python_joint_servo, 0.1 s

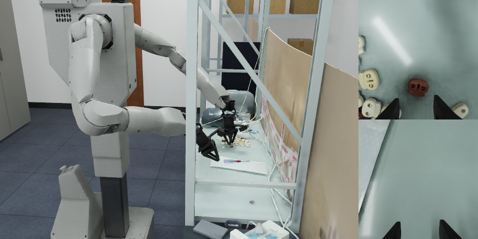R joints -20 -53 53 103 -82 -23 -44, 569 -252 104, 64 0 -77, 0 -100 0, 32. L joints 61 28 -96 -65 84 52 -10, 650 100 28, 14 -9 -99, -58 -82 0, 29. Torso joints -172. Base. Camera 538 -1619 782, -9 93 -34, 99 10 0
right.servo_j([-0.358, -0.919, 0.922, 1.789, -1.440, -0.408, -0.774])
right.gripper.move(0.032)
left.servo_j([1.066, 0.495, -1.672, -1.141, 1.472, 0.911, -0.180])
left.gripper.move(0.029)
torso.move(-0.172)
base.move(0.000, 0.000, 0.000)

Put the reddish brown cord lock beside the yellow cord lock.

right.gripper.move(0.033)
left.servo_j([1.074, 0.480, -1.696, -1.114, 1.479, 0.896, -0.166])
left.gripper.move(0.030)
